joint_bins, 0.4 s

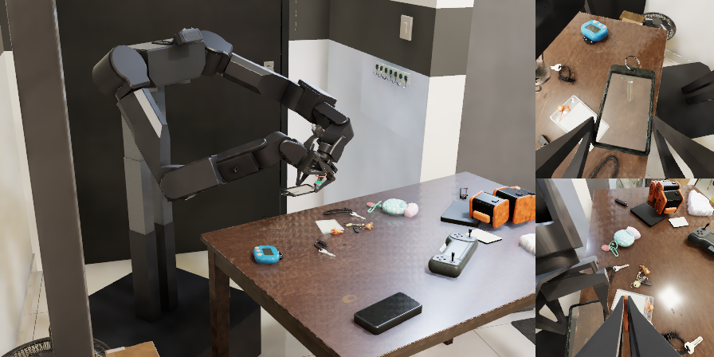R joints -35 -1 26 -80 -27 28 61, 522 77 180, 42 68 -60, 85 -53 0, 4. L joints 59 -33 -69 63 40 -70 -18, 459 106 112, -12 -70 -71, -99 17 1, 70. Camera 1364 -1482 802, -52 78 -34, 83 55 0

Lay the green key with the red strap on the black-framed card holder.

148 129 138 91 128 113 133 0 128 128 128 128 128 128 128 143
